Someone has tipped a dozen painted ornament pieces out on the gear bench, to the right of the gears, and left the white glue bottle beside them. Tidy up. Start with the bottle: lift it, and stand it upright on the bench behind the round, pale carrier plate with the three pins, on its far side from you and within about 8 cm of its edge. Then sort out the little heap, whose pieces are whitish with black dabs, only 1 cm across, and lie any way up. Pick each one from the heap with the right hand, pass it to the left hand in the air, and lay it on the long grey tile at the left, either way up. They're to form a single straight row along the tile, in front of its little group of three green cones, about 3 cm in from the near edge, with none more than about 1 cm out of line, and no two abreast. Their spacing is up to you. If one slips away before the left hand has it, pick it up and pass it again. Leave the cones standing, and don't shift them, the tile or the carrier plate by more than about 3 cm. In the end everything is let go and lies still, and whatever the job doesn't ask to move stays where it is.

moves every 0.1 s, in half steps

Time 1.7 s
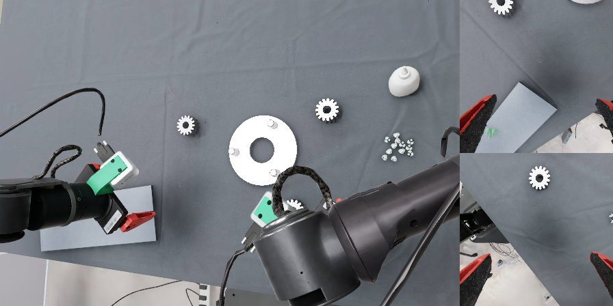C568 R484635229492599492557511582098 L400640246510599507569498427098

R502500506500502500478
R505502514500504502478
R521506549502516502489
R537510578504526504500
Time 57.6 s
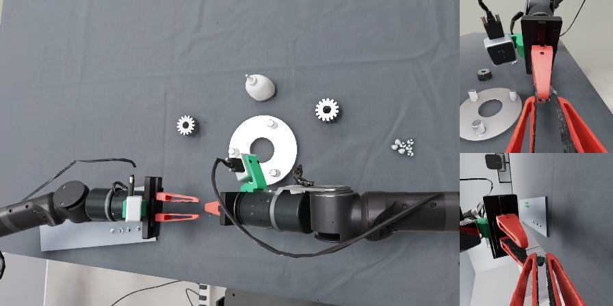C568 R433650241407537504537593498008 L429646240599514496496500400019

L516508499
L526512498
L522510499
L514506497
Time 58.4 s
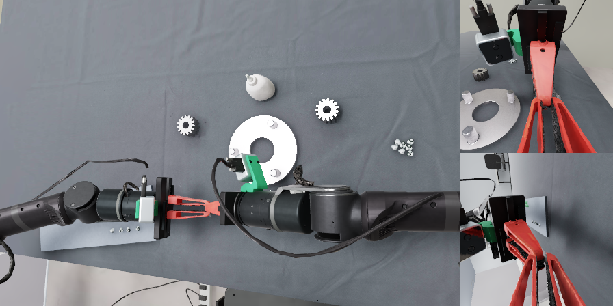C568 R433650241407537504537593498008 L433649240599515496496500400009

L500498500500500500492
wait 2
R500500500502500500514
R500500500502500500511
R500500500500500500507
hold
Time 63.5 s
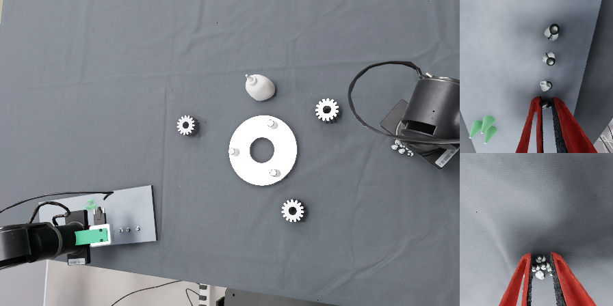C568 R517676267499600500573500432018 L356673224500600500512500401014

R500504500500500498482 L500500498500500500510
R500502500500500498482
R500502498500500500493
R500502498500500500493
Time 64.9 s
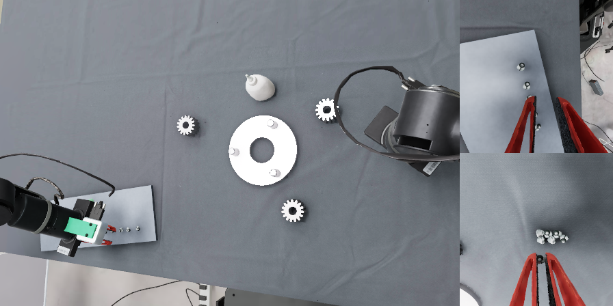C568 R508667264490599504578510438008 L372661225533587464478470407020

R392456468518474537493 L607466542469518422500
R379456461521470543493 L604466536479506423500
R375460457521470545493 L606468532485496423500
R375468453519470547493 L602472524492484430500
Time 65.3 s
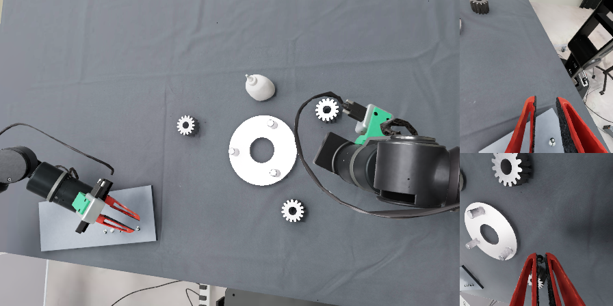C568 R483659258458590514580544458008 L393653232572552454459478411020

R373472451517468547493 L602474524496474436500
R369474448515470549493 L601472520501466444500
R365476448515470551493 L599474520505458454500
R366482444515472551493 L591474515506460468500
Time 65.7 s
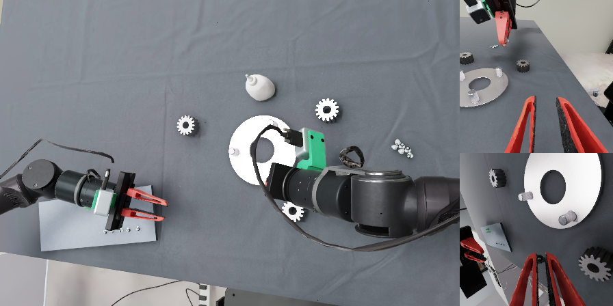C568 R457653250426566513564575482008 L413647238595522478479496402020

R367486446515474551493 L583474509505462480500
R385490451511478543493 L564484504503474488500
R401492458508482538493 L548494495500486494500
R436496474505488524493 L538502496500494498500
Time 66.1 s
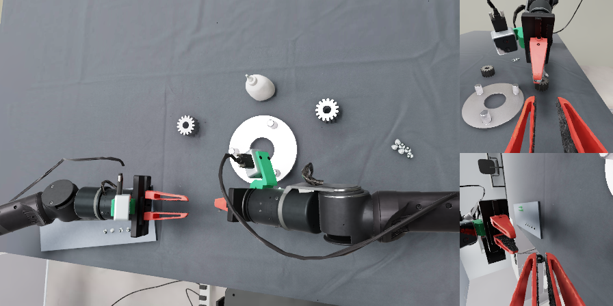C568 R436650242409541506541591498008 L424646240599515496496500400020

R465500484501494512493 L534504494
R486498495 L524504497
L516502497
L508500498
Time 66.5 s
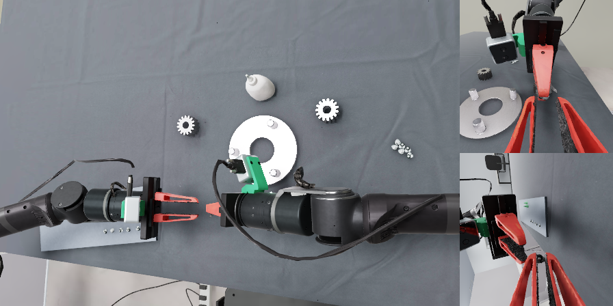C568 R433650240407537504537593499008 L428646240599515496496500400020

L504500498
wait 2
L506500500
L510502501
L520508501
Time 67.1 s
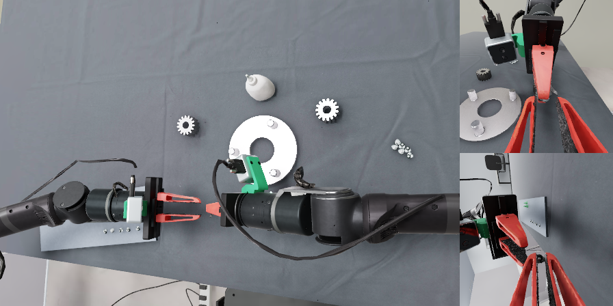C568 R433650240407537504537593499008 L430647240599515496496500400020

L526512500
L524510499
L516506499
L506504502500500500480
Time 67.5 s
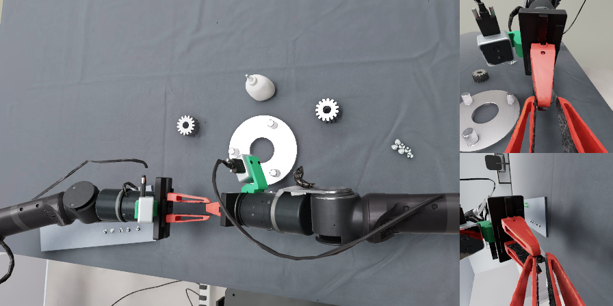C568 R433650240407537504537593499008 L433648239599514496495500400014

L502502502500500500480
L500502500500500500492
L500502500500500500493
L500502500500500500493
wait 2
R500500498500500500514
R500500500500500500511
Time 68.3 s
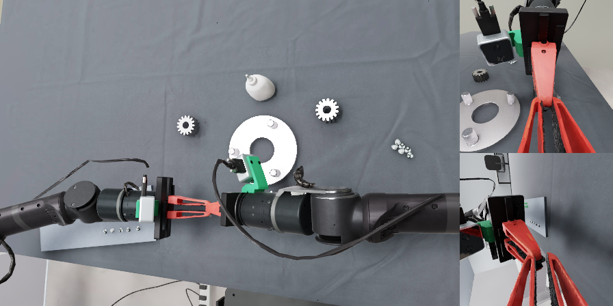C568 R433650241407538504538593498014 L433648240599514496496500400008

R500500498500500500507
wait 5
R502498500 L496498502
R504498500 L494498500
R516494499 L482498501
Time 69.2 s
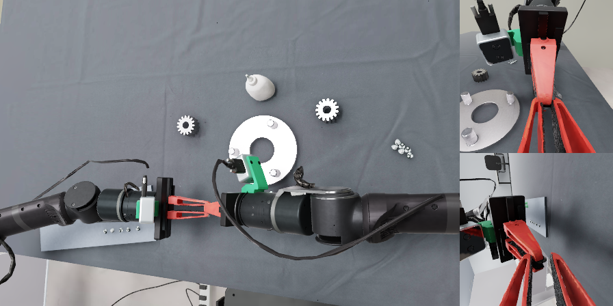C568 R434650240407537504537593499018 L433648239599514495495500400008

R526492500502500498500 L472498500500502500493
R553498513509500483500 L446506495498512504493
R573504522514500471500 L423512492496522508493
R608508536521496455500 L391520490495534524493
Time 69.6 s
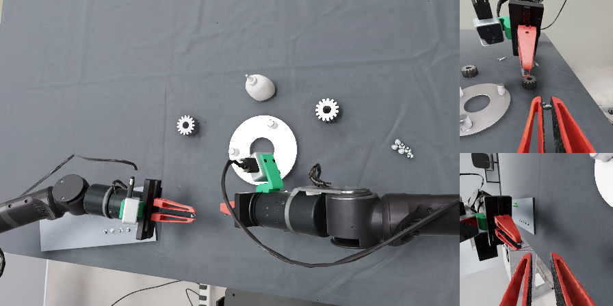C568 R444651241414550505550586505018 L423649236597517481481496402008

R635512544527494440500 L371524484494542538493
R649512553526492436500 L357524486499538556493
R652512555524488436500 L353524487500530568493
R652518555518486437500 L353520485509518580493
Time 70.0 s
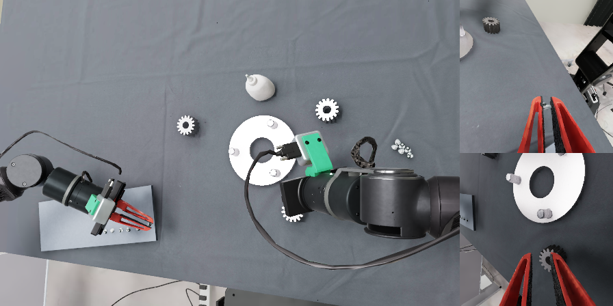C568 R473656249443582509581554524018 L395656231573552456462478410008

R649518551512484439500 L355520481515508587493
R649524551504482440500 L352516479525490591493
R647528551501480442500 L352516479536474594493
R631530546497482450500 L364512476543464582493
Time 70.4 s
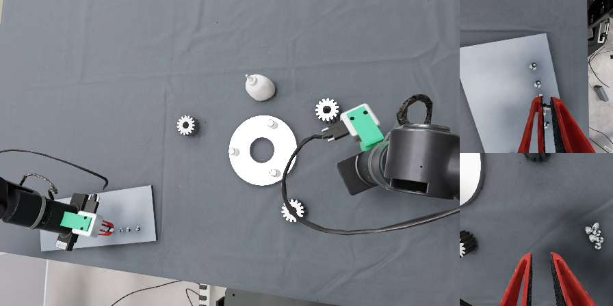C568 R502662258481598505590516540018 L366661228527594476490478403008

R616530537491484456500 L382510475546462567493
R578528523492490470500 L416514471533472544493
R543524515495494484500 L450516473519482523493
R514526505496496494500 L477520483507490512493
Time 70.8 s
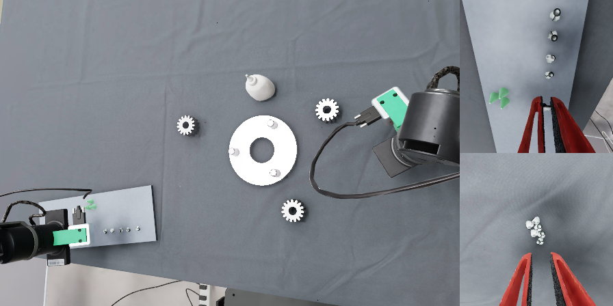C568 R517667262499600501589501546018 L352664225501600501511501401008

R504530500 L491522486
R498522496 L498516494
R496514496 L500510498
R498508498 L500504500
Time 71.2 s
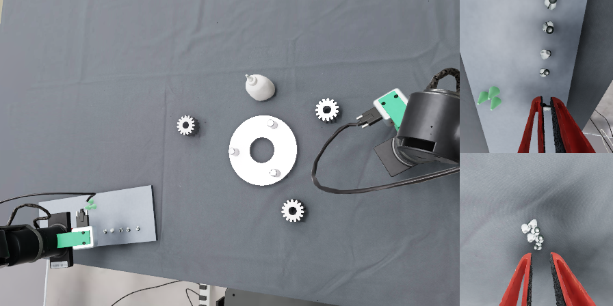C568 R517670262500600499589500546018 L351667224499600500512500401008

R498504498
hold
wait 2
R498506498500502500500 L500508500
R498508498500506500500 L502516500
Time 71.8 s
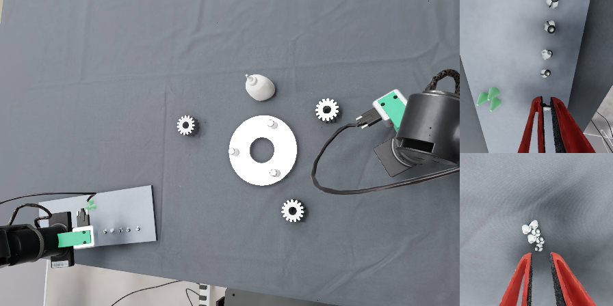C568 R517671262500600499589500545018 L351668224499600500512500401008

R498516494500512500500 L502524498
R498522494500514500500 L502528498
R498524494498508500500 L502522498
R500522496 L502514498
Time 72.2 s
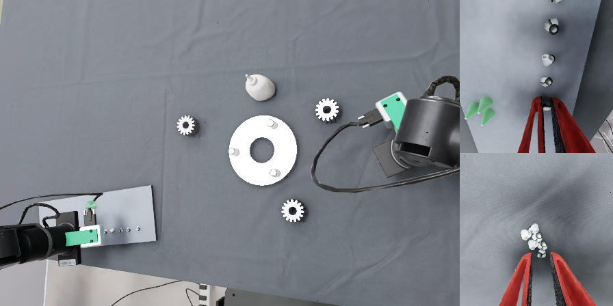C568 R516674261500600499592500539018 L351672224499600500512500401008

R500516498 L502506498500500498514
R500510498 L500502500500500500513
R500504498500500500482 L498500500500500500509
R500502500500500500482
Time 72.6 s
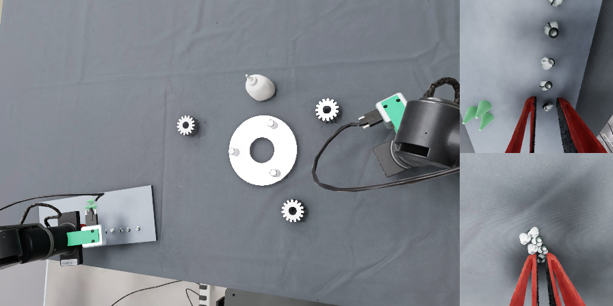C568 R516676261500600500592500539008 L351673224500600500512500401019

R498502498500500500493
R500502498500500500493
R500502498500500500493
L498494500
L498490500
R500496498 L502476500498502500500
R500490498 L504462502498504498500
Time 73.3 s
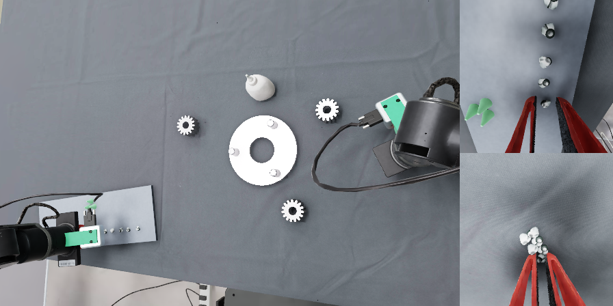C568 R516676261500600500592500539008 L352670223501600499511499401019

R498470498 L525460509487512485500
R496450500502502502493 L543464512474520473500
R472446502507506512493 L572466528469526454500
R454450497509510517493 L598466534464532436500
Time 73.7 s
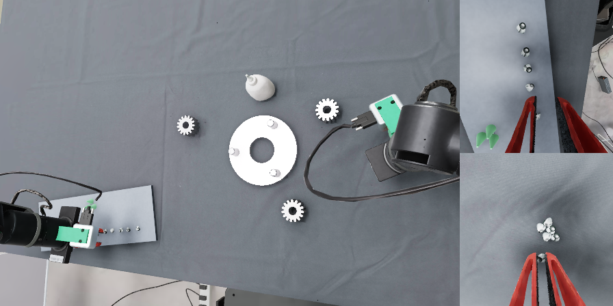C568 R511669260494600501593505536008 L362663223524594475490477403019

R417454485510512531493 L609466540470526428500
R390454476510516541493 L615466539473520423500
R380456471509516548493 L614468535481508423500
R376460467505514550493 L616470533488498425500
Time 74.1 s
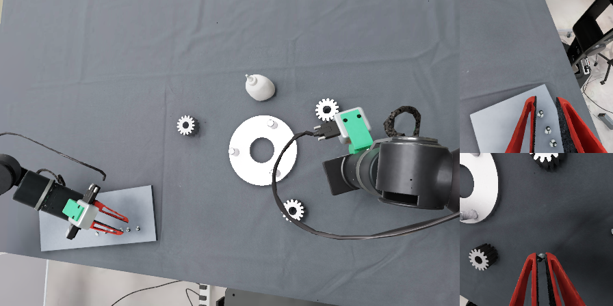C568 R489661255465593510592532525008 L385655230565563457464476410019

R376466463499514552493 L612472525494488430500
R374468461495512554493 L614472523498478436500
R371474459489508555493 L611472519501470446500
R369476458485506555493 L609472518503464454500
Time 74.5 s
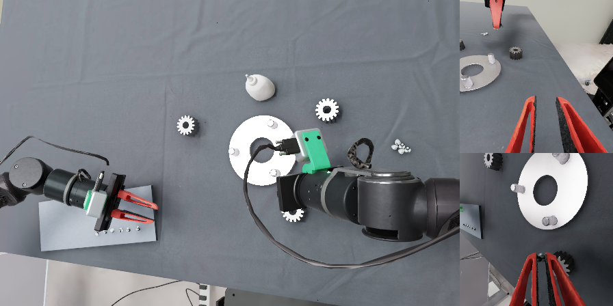C568 R463654249433573512574566514008 L407649237592529474474494404019

R367480458481506555493 L601472514504464466500
R369484458479504555493 L593476509503466476500
R385490461481500547493 L572484502503478486500
R402494464480498541493 L554494493500490494500
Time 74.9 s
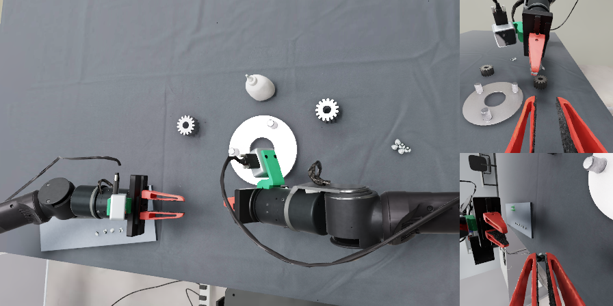C568 R440650242411545507545589503008 L423645240599516495495500400019

R437496478487498525493 L540500496
R467500486493498510493 L534504494
R486496497 L526504494
R496498504 L518502495
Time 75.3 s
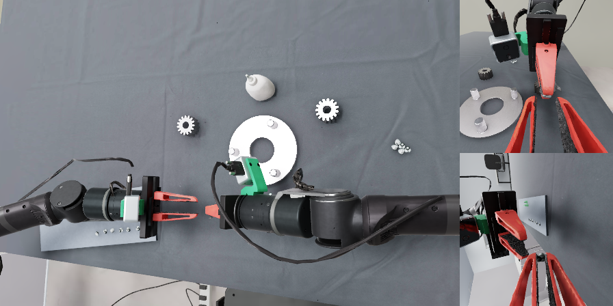C568 R433650240407538504538593499008 L428646240599515496496500400020

R500498504 L508500498
R500498504 L504498496
R500498504 L504500496
R500498504 L502500498
R500498504
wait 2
L506500500
L508502500
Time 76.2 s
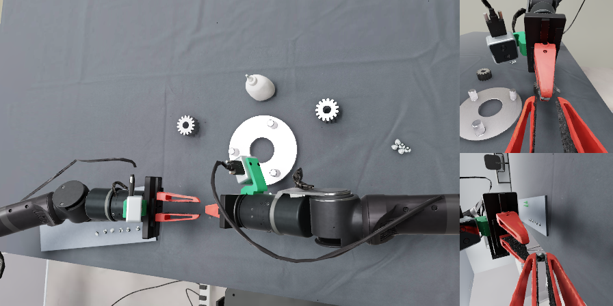C568 R433650240407538504538593499008 L429646240599515496495500400020

L516508499
L524512497
L522510497
L514508499
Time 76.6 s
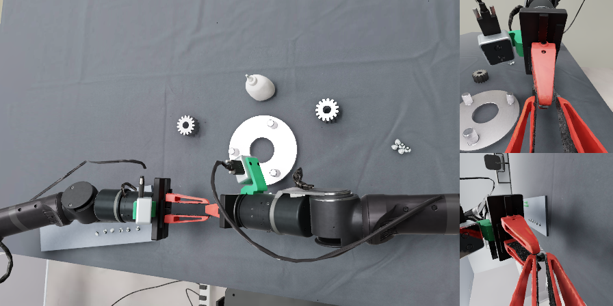C568 R433650240407538504538593499008 L433648239599514495495500400020

L504506502500500500481
L500504502500498500481
L500502500500498500492
L500502500500500500491
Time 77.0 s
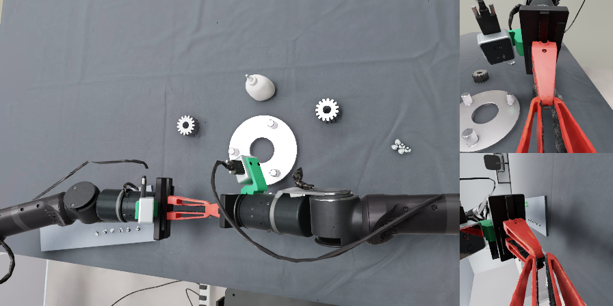C568 R433650240408538504538593498008 L433648239599514495495500400009

L500502500498500500492
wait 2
R500500500500500502514
R500500500500500500511
R500500498500500500506 L500500500500500500493
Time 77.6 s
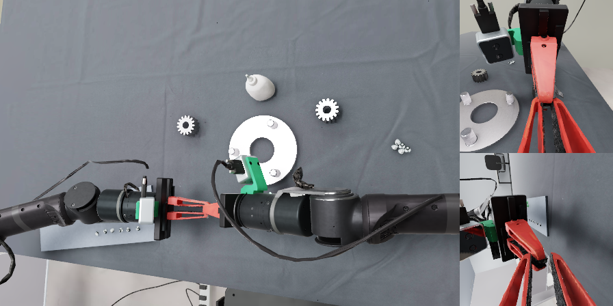C568 R433650240407537504537593498018 L433648239599514495495500400008

L498498500502500500493
L498500502500500500493
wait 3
R504500500 L496498500
R506498500 L494498500
R516494501502500500500 L484498499
R526492500504498498500 L472498500500502500493
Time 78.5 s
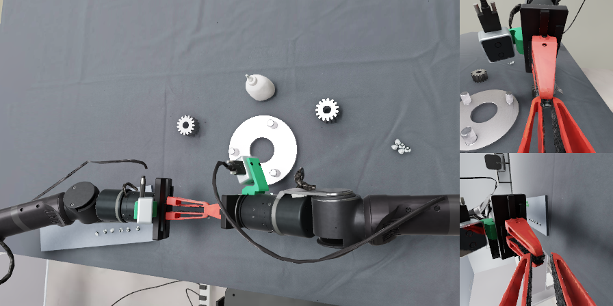C568 R435649240407538504538593499018 L432648239599513495495499400008

R553500513519494483500 L444504495500512506493
R574504524532492470500 L421512491499520510493
R609508540549482453500 L385520489500530526493
R633512548560472438500 L361526482496538540493
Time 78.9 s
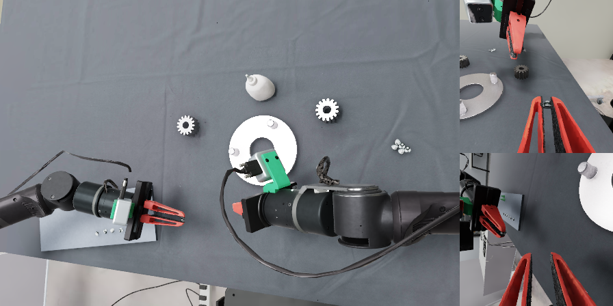C568 R451652243419559506558576529018 L415651234594524475476493403008

R648512559558464434500 L347524485499534556493
R650512559554456433500 L343524483502528568493
R650516561544450433500 L343522481509514578493
R646518558534444434500 L345520481513504585493
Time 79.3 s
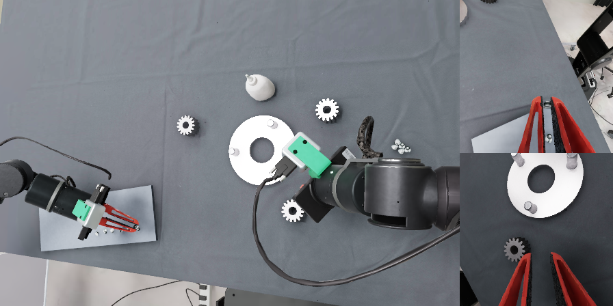C568 R480657252453588508562526574018 L385657229565565461468476408008

R646524560524442436500 L344516477521490589493
R644528556514438439500 L344516477531478592493
R629530548503442448500 L358512474539468582493
R613530541495448456500 L374510475542464570493
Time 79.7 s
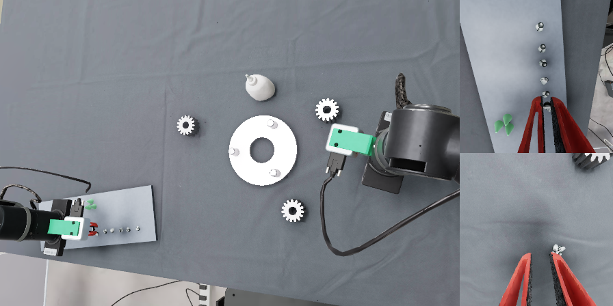C568 R509664262490599503526500597018 L356662227517598489501488401008

R574528528494466472500 L412514471529474546493
R539526516495480484500 L446516475516484525493
R514526505498490494500 L477520483507494510493
R502530498 L491522488
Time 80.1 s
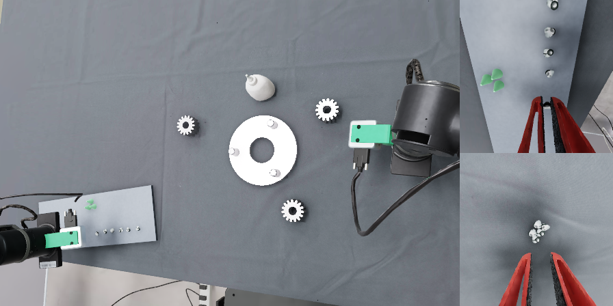C568 R517668265500600501513499599018 L346665223500600501512501401008

R498522496 L498516494
R496514496 L498512498
R496508498 L502506500
R496504500
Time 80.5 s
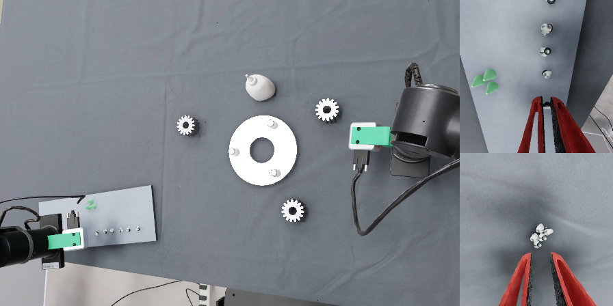C568 R517670265500600500513500599018 L345667223500600500512500401008

hold
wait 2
R500506500 L502508500
R500510498 L502516502
R498516498 L500524500
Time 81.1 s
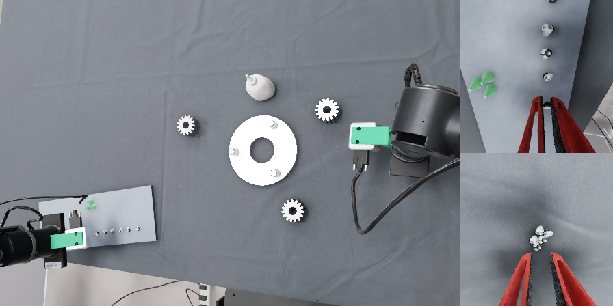C568 R516672265500600500513500599018 L345669223500600501512501401008

R496522498 L500528500
R498524498 L500522498
R498522496 L502514500
R500516498 L502506500498500500514
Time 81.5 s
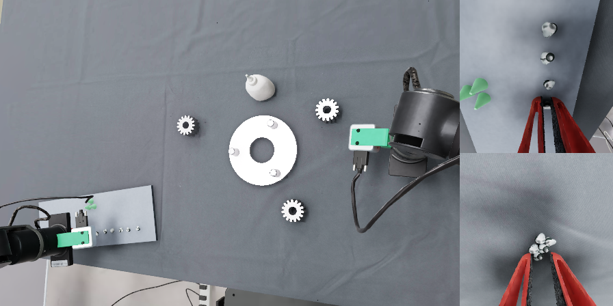C568 R516675265500600500513500599018 L346672223500600500512500401009

R498510498 L500502500500500500513
R500504500498500500482 L498500500500500502509
R500502500498500500482
R500502500500502500493
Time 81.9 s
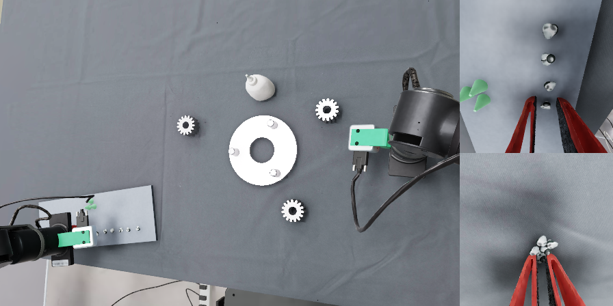C568 R516676265500600499513501599008 L346673223500600500512500401019

R500502500500502500493
R500502500500500500493
L500496500
L500490502
R500496500 L504476500498500498500
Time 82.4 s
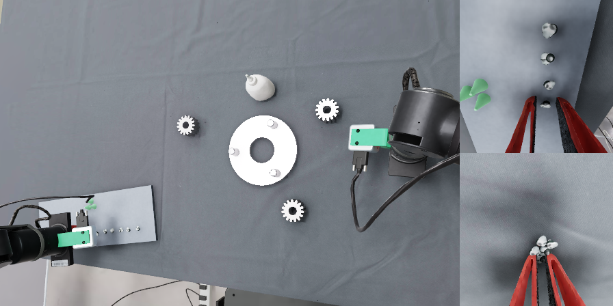C568 R516676265500600499513501599008 L346672223500600500512500401019

R500490500 L506462502498502496500
R498470500502502500493 L525460509489510485500
R496452498 L543464512478518473500
R470446494505514510493 L574468526471524454500
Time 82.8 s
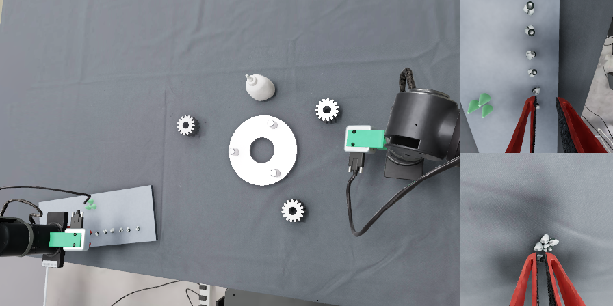C568 R515673264499600499514501599008 L351665222510599488503488401019

R451450491507528520493 L602468536468530436500
R414454477506542534493 L617466541474524427500
R392454468505552544493 L621468541478516425500
R380456463497554550493 L620468537486508425500
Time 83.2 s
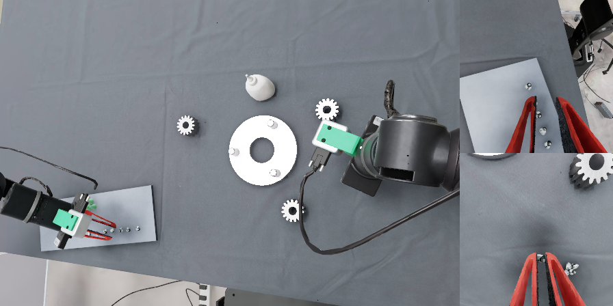C568 R495663260474596508549507587008 L376657228557573463471476408019

R377460459491554555493 L620470535490500426500
R377466455481552555493 L618472525494488432500
R375470449473548558493 L620474525498480436500
R373474449463542560493 L617472521501474446500
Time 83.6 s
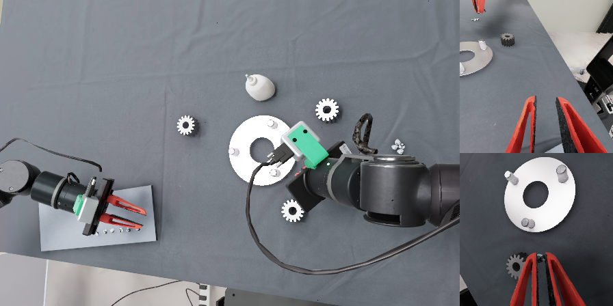C568 R470656253441579513570543557008 L400650235588537470471491405019

R369476446457538561493 L616474523503468454500
R371482448449534559493 L607474516504468464500
R371484446446526561493 L599478510501470476500
R387490453449520551493 L574486504499480486500
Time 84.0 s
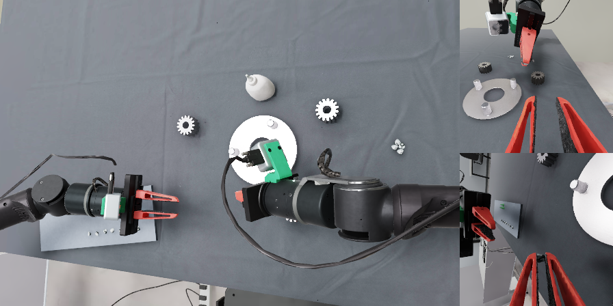C568 R447651246417554509555581522008 L418646240598518491491500400019

R403494456454512541493 L556494499500488492500
R436494470471504526493 L540504498500494496500
R465496482487500513493 L532508494
R486496493494500506493 L522506495
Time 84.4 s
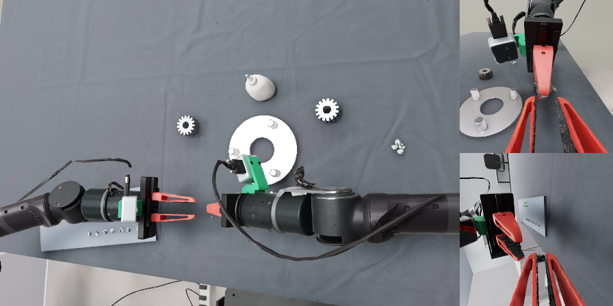C568 R434650240407538504538593499008 L428646240599514496496500400019

R496498498 L514504497
L506502500
L502502500
hold
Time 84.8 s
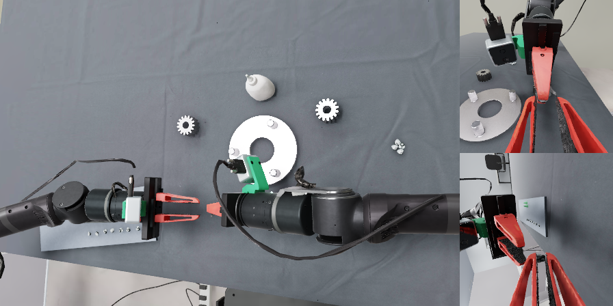C568 R434650240407537504537593499008 L429646239599514496496500400019

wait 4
L502502500
L506504502
L516510501
L524516503
L522512501
